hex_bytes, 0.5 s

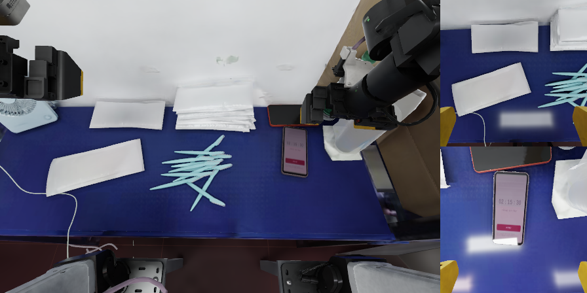R 236 354 245, 1 97 23, 99 2 -10, 94. L -268 221 219, 0 88 48, 100 1 -3, 94. Camera 549, 0 89 46, 100 1 0

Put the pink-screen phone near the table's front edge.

79E768B4F7DD734865000800800800800800800000
